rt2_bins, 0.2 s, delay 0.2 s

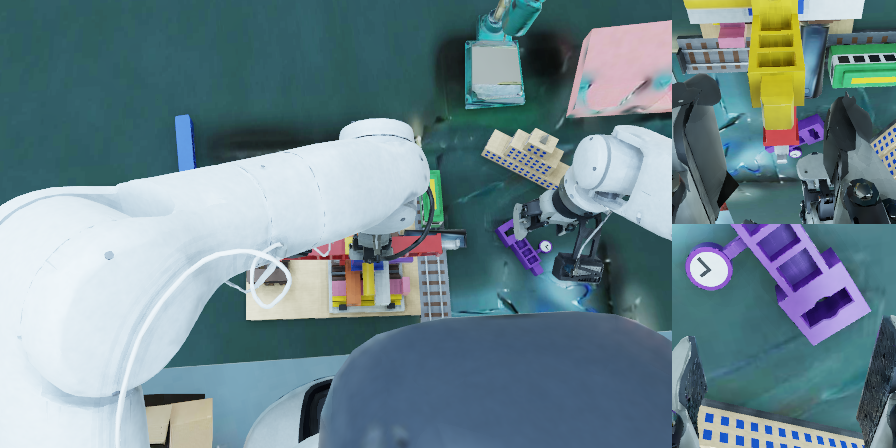R 399 -315 68, -11 14 -98, 13 98 12, 71. L 367 -10 252, 2 -2 -100, 100 -5 2, 42. Camera 170 52 1050, 26 -2 -97, -7 -100 0

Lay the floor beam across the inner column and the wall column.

0 129 134 128 123 122 155 104 128 128 128 128 128 128 166
